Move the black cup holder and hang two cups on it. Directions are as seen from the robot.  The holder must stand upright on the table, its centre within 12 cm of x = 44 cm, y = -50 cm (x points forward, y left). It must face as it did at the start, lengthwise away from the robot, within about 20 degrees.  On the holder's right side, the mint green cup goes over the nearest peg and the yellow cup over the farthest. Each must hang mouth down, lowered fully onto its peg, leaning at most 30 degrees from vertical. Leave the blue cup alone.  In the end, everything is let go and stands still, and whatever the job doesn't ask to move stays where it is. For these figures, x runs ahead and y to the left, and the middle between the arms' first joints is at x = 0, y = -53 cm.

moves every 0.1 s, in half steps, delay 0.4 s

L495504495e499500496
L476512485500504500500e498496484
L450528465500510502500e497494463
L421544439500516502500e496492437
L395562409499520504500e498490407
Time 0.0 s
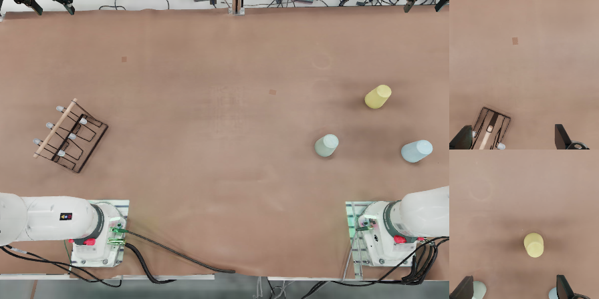C573 R642667401499600492600501502085e641601286 L381653394501600505600499499085e378598272

L381576377501524504500e504490379
L377592348501528504500e513494356
L382606327501532504500e525500344
L392620310503534504500e536510339
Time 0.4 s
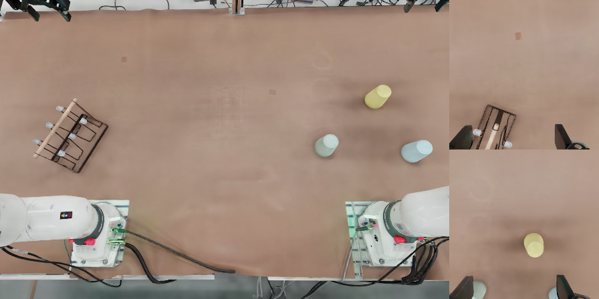C573 R642667401499600492600501502085e641601286 L374658391501600502600499495085e378597269

L407628304503534504500e547518341
L425632304503534504500e557528348
L444630313503532504500e563534359
L460620329503530504500e565538375
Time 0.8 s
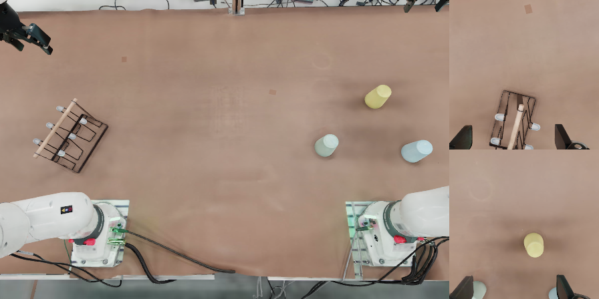C573 R642667401499600492600501502085e641601286 L356672373501600500598499482085e379596256

L473604353503526504500e563540393
L481580383505522505500e554538412
L487552420505516505500e541532433
L490522454505512505500e529524451
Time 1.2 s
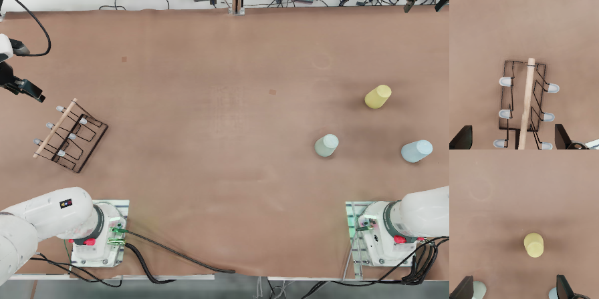C573 R642667401499600492600501502085e641601286 L344692346502600498594498467085e384599239

L493504477505508505500
L491494491505506505500
L491492495505504505500
L491494495505504505500
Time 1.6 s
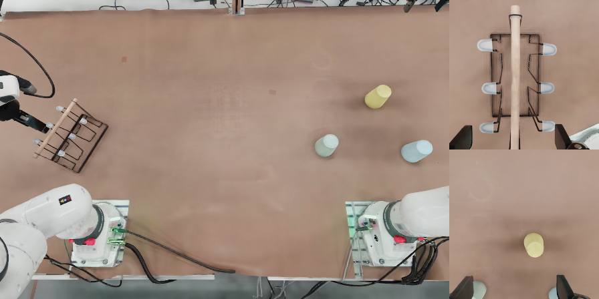C573 R642667401499600492600501502085e641601286 L342706330502600497591497459085e391602229

L491494495503504504500
L493494493503504504500
L493496493
L497498496
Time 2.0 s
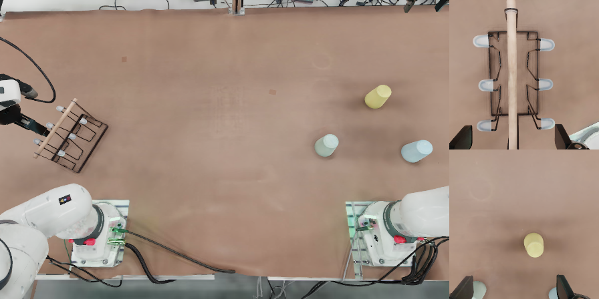C573 R642667401499600492600501502085e641601286 L342706329502600498591498458085e392603227

L499500496
hold
hold
hold
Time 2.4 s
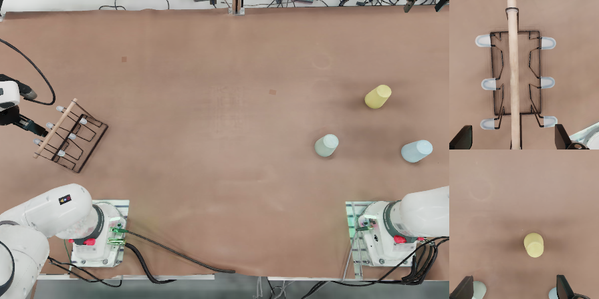C573 R642667401499600492600501502085e641601286 L341705328500600500590500456085e393604226

hold
hold
hold
hold
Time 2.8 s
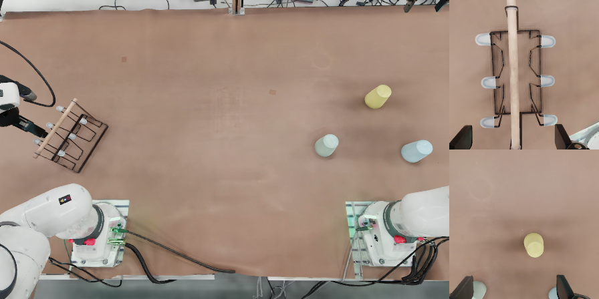C573 R642667401499600492600501502085e641601286 L341705327500600500590500456085e393604225

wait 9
L505512521498500500461
L513524538500500500461
L521542551498500500461
L531554559498500500476
L532544549498498498490
L531542540
L528538532501496494500
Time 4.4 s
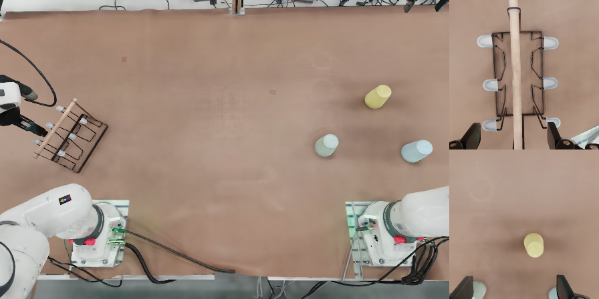C573 R642667401499600492600501502085e641601286 L341707329499600501589501455064e392603227

L525524524501494494500
L524526519501494494500
L524526515503494494500
L526526516503494496500
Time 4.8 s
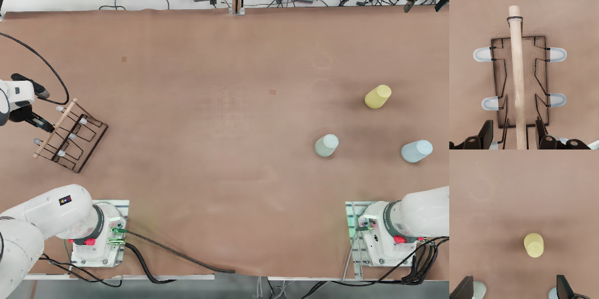C573 R642667401499600492600501502085e641601286 L342715335498600499589502454046e388600235

L527522512503494496500
L527522508503494496500
L527520506503494494500
L526522505503494494500
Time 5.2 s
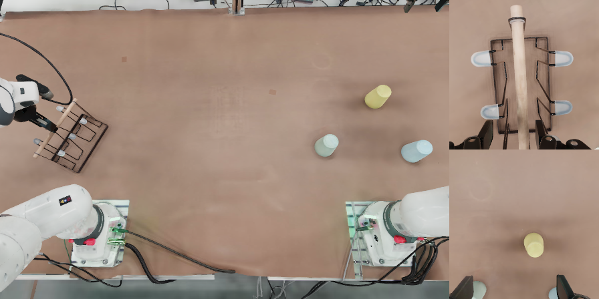C573 R642667401499600492600501502085e641601286 L342719336498600499589501454046e386598239

L526522505503494494500
L526524505503494494500
L526518505503494494500
L526512505503494496500
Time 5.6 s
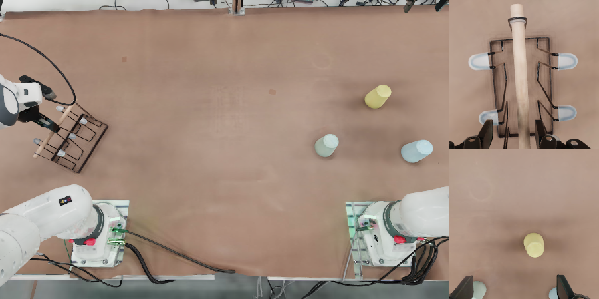C573 R642667401499600492600501502085e641601286 L342722337498600499589501454046e385598242

L526506505503494496500
L526504505504494497500
L526502505504494497500
L526502503504494497500
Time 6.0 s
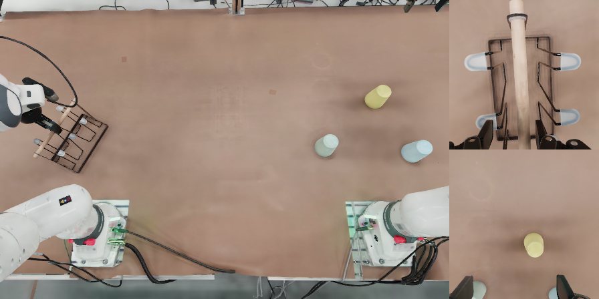C573 R642667401499600492600501502085e641601286 L342724337498600498589501453046e384597244

L522502503503494496500
L516500500
L508498499
L502496498
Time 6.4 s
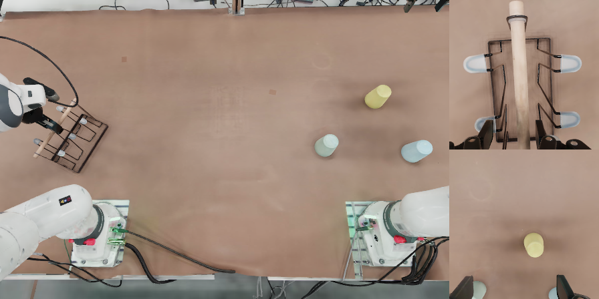C573 R642667401499600492600501502085e641601286 L343725337498600499589501454046e384597244

L500496498
L498496498
L498496498
L498496498
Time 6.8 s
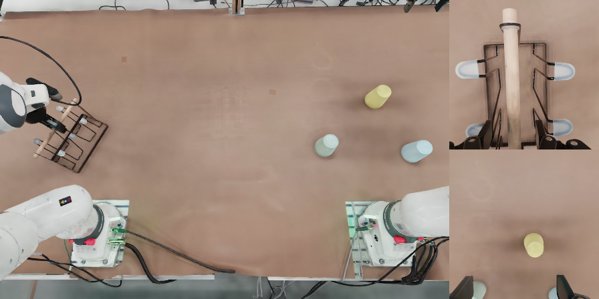C573 R642667401499600492600501502085e641601286 L345726338500600499590500456046e384597244

L498496498
L498496498
L498498498
hold
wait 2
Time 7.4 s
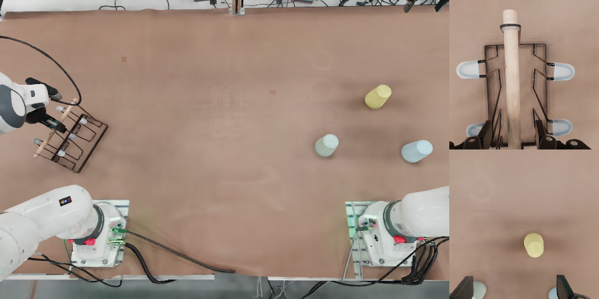C573 R642667401499600492600501502085e641601286 L345725338500600500590500456046e385597244

hold
L498502498500500500460
L498502498500500500460
L498502498500500500460
L498500500500500500468
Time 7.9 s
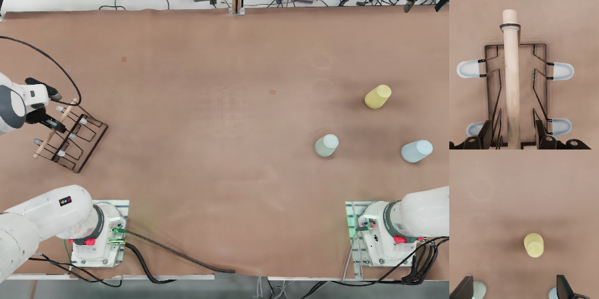C573 R642667401499600492600501502085e641601286 L345725338499600500590501456046e385598243

L498500500500500500483
L498500500500500500488
L498500500500500500488
L502470500500500500488
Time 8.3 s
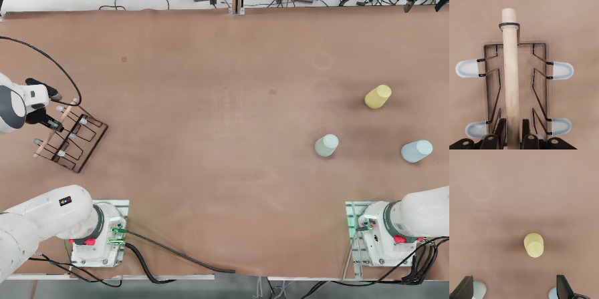C573 R642667401499600492600501502085e641601286 L345725337500600500590500456015e385598243

L504440501
L539412509500496500490
L572388522
L596402533504494503490
L610428535504496503490
L611456533
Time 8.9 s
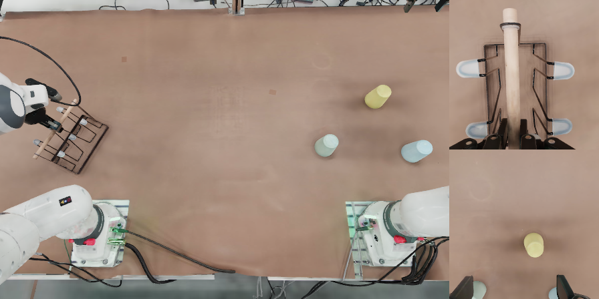C573 R642667401499600492600501502085e641601286 L346724336500600499590499456013e386598241

L583474525
L579482525500496500490
L583482527
L595482531
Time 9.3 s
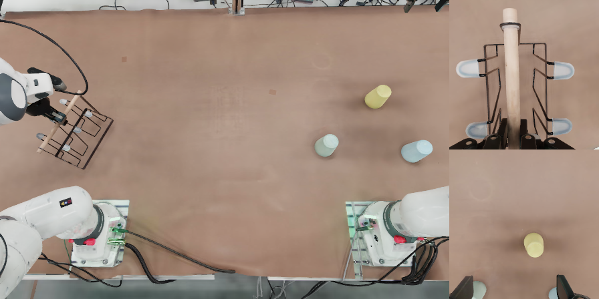C573 R642667401499600492600501502085e641601286 L358713339500600499591500459013e390600233

L583480529
L587480532500498500490
L591480532500496498490
L600482536
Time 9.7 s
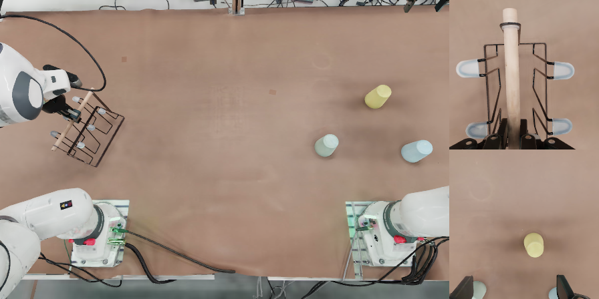C573 R642667401499600492600501502085e641601286 L370713341499600499592500460013e390601232

L587482532
L592484534498498498490
L596486537
L608488539498496498490
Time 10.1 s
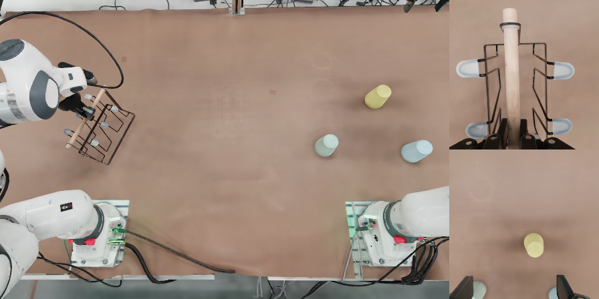C573 R642667401499600492600501502085e641601286 L381712342499600500592501462013e391601231

L594490537
L598490537
L602490538499498496490
L612490541499496496490
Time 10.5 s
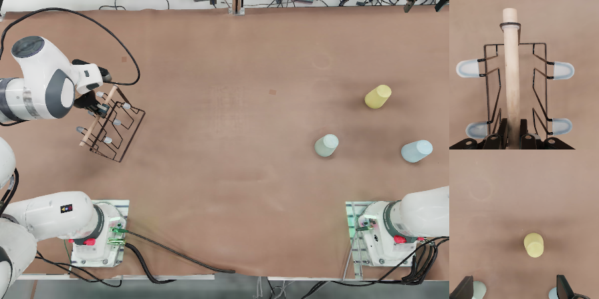C573 R642667401499600492600501502085e641601286 L392711344498600501593502463013e391601232

L596490537
L602490540
L606492540499498494490
L616492542499496494490
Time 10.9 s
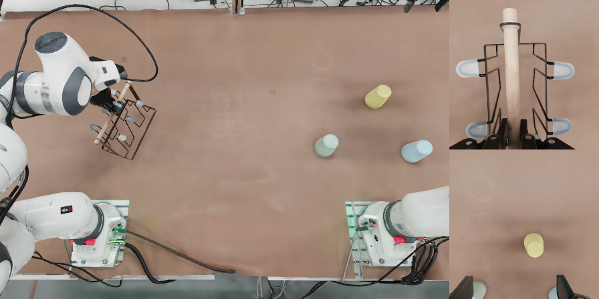C573 R642667401499600492600501502085e641601286 L403711346497600500593502464013e391600235

L600492538499498494490
L604492538
L606492538499498496490
L614490539
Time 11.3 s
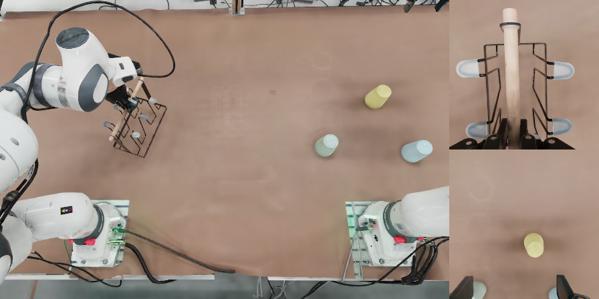C573 R642667401499600492600501502085e641601286 L415711349497600500594503466013e392599240

L598490537
L597492541500498498490
L597492543
L605492546
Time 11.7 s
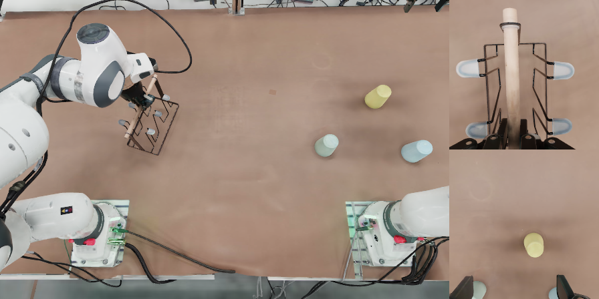C573 R642667401499600492600501502085e641601286 L427711351499600500595501468013e392598246

L591492540
L597492541500500498490
L601492544500498498490
L611492545
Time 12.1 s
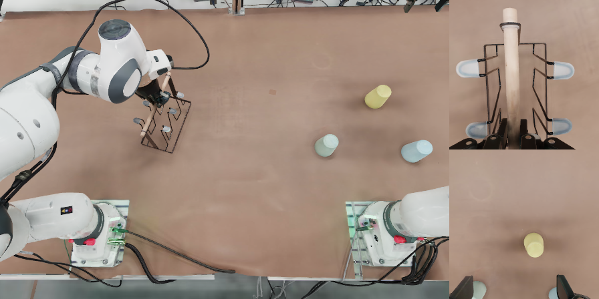C573 R642667401499600492600501502085e641601286 L439711353499600499595500469013e392598253

L597492541
L602492540500498498490
L606492540
L614490541
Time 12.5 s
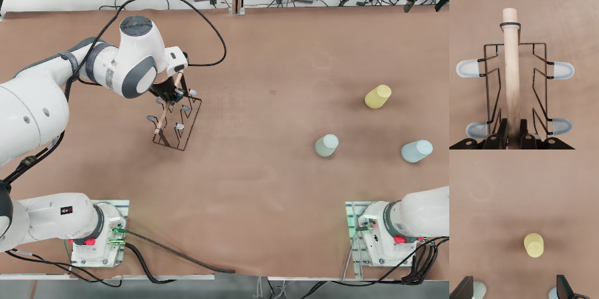C573 R642667401499600492600501502085e641601286 L450711355499600500596501470013e392598262

L598490535
L602490536496498497490
L602492538
L610492541498496498490
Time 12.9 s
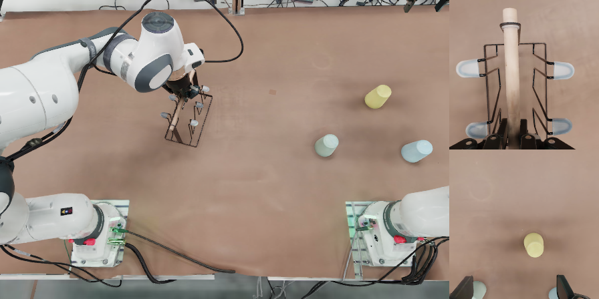C573 R642667401499600492600501502085e641601286 L462711358498600501596502472013e391599272

L596492537
L598498539
L597504541500496500490
L605506544
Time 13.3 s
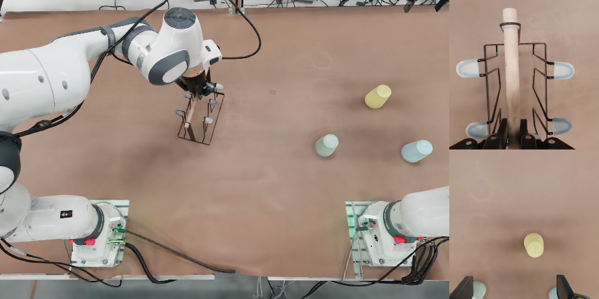C573 R642667401499600492600501502085e641601286 L474711360499600500596501472013e392602283

L590506538
L582522537500494500490
L568536535
L556542536502494502490
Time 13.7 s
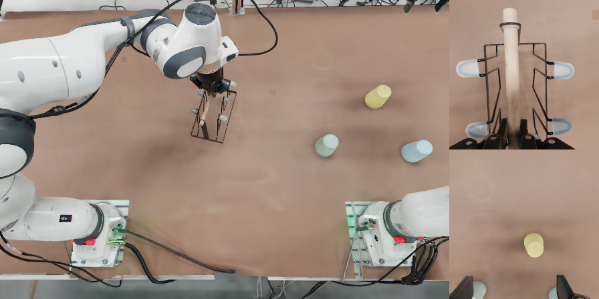C573 R642667401499600492600501502085e641601286 L486711362500600500596500473013e395607293

L546534532
L536532529
L529526528
L521524527
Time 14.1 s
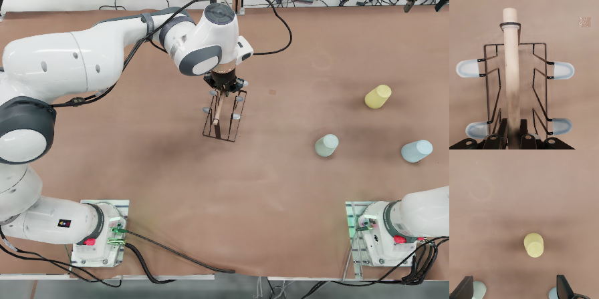C573 R642667401499600492600501502085e641601286 L496714364500600499597500475013e400613300

L519514527
L519512525506496499490
L521512525506496499490
L521514523506498499490
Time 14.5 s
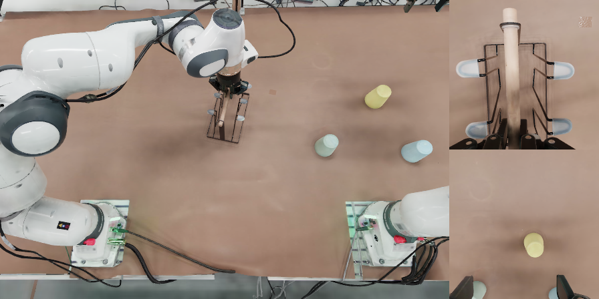C573 R642667401499600492600501502085e641601286 L499720364499600497597500476013e403616304

L519518523
L519520521
L519520521
L517516520
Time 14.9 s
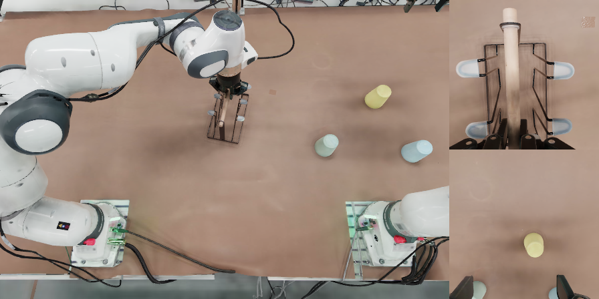C573 R642667401499600492600501502085e641601286 L499722365499600497597500477013e403617305

L517510520
L517508520506498499490
L517508520506498499490
L517506520506498499490
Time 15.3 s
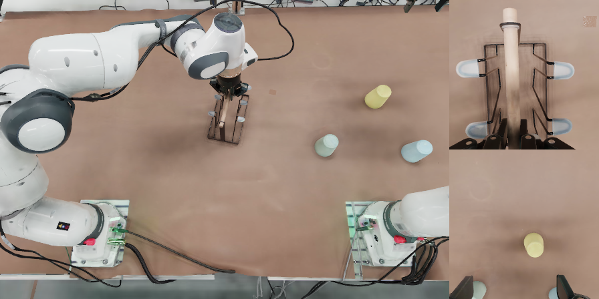C573 R642667401499600492600501502085e641601286 L500724365499600497597500476013e403618306

L515506520
L516506516
L513504512
L511502510
L507502507
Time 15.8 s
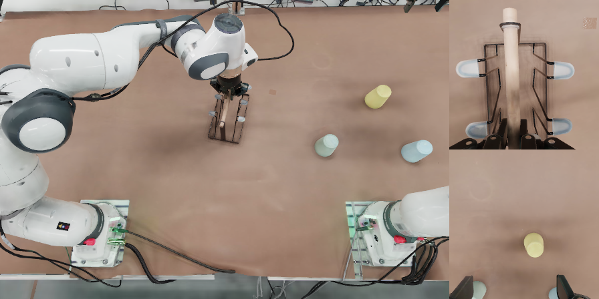C573 R642667401499600492600501502085e641601286 L500725366500600498597500477013e404619306

L503502504
hold
hold
L496502497
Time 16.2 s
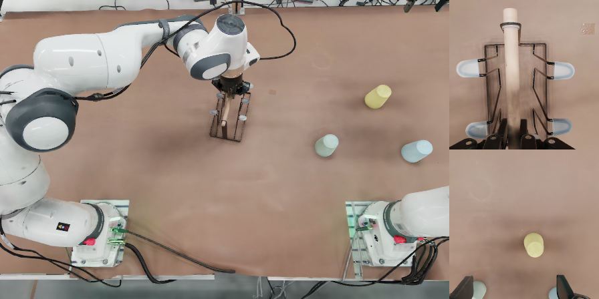C573 R642667401499600492600501502085e641601286 L502725367500600500597500477013e404619307

L496502497
L496502497500500502534
L496502497500500502534
L496502497500500502534
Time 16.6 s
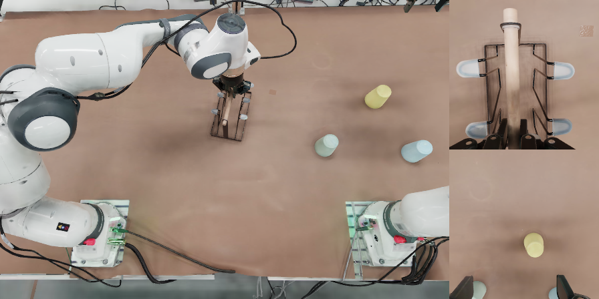C573 R642667401499600492600501502085e641601286 L502725368500600500597500477013e405620307

L496502497500500502524
L497504496498502502513
L497504496
L497502496
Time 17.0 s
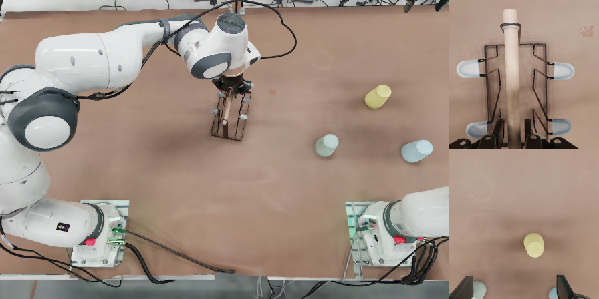C573 R642667401499600492600501502085e641601286 L502725368500600500597500478027e405620307

L497502496
hold
hold
hold
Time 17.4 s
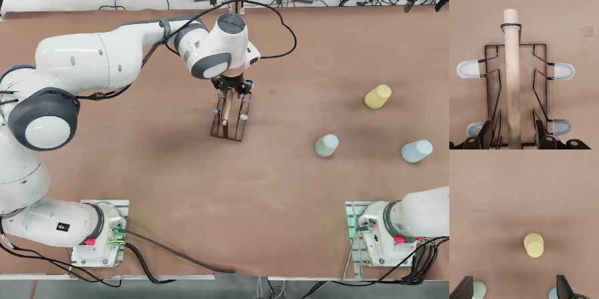C573 R642667401499600492600501502085e641601286 L502725368500600500597500478046e405620308

hold
hold
L500470500
L500442500
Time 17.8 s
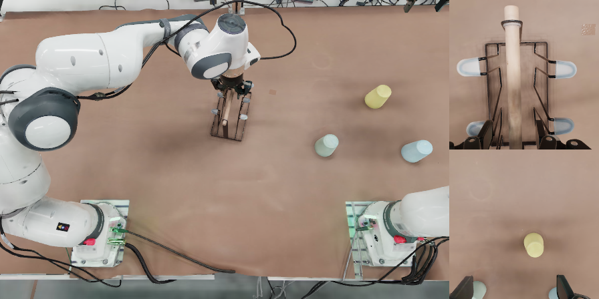C573 R642667401499600492600501502085e641601286 L502725368499600499597501477046e405620308

L484412502
L466390499
L436402496
L412422494
L396446494
L413474484
